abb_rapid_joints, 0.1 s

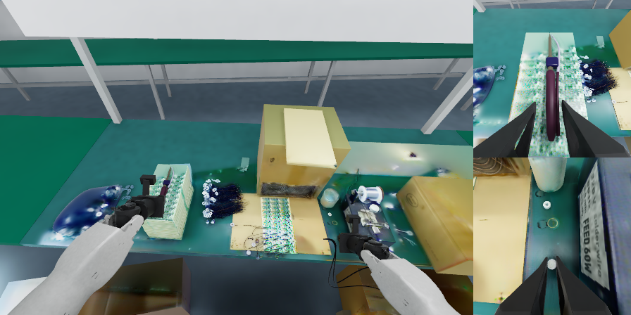R joints 8 -37 17 88 -50 -33 -14, 515 -364 19, 59 3 -81, -2 -100 -5, 14. L joints -4 45 -15 -105 59 40 -25, 573 349 198, 70 -2 -71, -3 -100 -1, 42. Torso joints -135. Base. Camera 157 59 871, 69 0 -73, 1 -100 0
T_ROB_R: MoveAbsJ [7.9,-37.0,16.5,88.3,-49.6,-32.9,-14.3], vmax, fine, tool0;
T_ROB_R: g_MoveTo 14.1;
T_ROB_L: MoveAbsJ [-3.5,45.2,-14.9,-105.2,59.0,39.7,-25.2], vmax, fine, tool0;
T_ROB_L: g_MoveTo 42.1;
Set_torso [-135.0];
Set_base [0.0,0.0,0.0];

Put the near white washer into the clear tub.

T_ROB_R: MoveAbsJ [8.9,-37.8,14.0,93.1,-51.2,-37.1,-18.0], vmax, fine, tool0;
T_ROB_R: g_MoveTo 0.0;
T_ROB_L: MoveAbsJ [-2.3,46.3,-14.7,-108.0,60.9,42.5,-25.8], vmax, fine, tool0;
T_ROB_L: g_MoveTo 43.4;
Set_base [0.0,0.1,0.0];
